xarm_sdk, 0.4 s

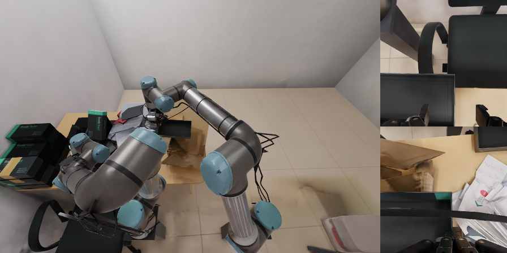R 472 234 281, -1 0 -100, 4 100 0, 3. L 230 537 96, -18 -10 -98, -5 99 -9, 66. Camera -120 53 987, 64 -1 -77, -1 -100 1
right.set_servo_cartesian([471.8, 234.0, 280.6, -179.8, -0.4, 177.8])
right.set_gripper_position(27)
left.set_servo_cartesian([229.5, 537.5, 95.5, -174.6, -10.8, -178.2])
left.set_gripper_position(639)

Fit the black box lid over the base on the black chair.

right.set_servo_cartesian([471.7, 234.0, 281.6, -179.9, -0.3, 154.0])
right.set_gripper_position(2)
left.set_servo_cartesian([242.7, 536.2, 127.8, -167.7, -6.5, -177.8])
left.set_gripper_position(636)
